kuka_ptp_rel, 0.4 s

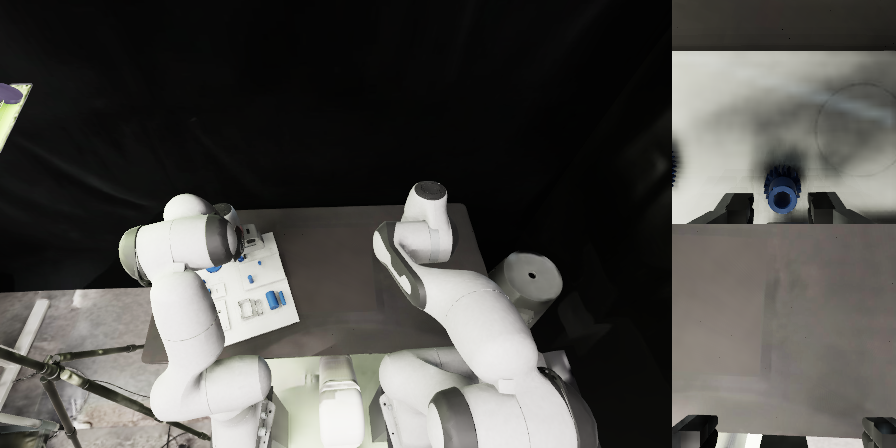R joints 0 -39 0 -159 -1 120 44, 331 -251 311, 1 -1 -100, 2 -100 1, 78. L joints 8 28 -2 -133 3 160 32, 505 301 34, -2 0 -100, 28 -96 -1, 29. Camera -178 -7 1208, 57 -4 -82, -6 -100 1

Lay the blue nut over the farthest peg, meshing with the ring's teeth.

L: PTP_REL {A1 0.02, A2 0.06, A3 -0.03, A4 0.01, A5 0.06, A6 0.09, A7 -0.06}
L: GRIP(31.6)
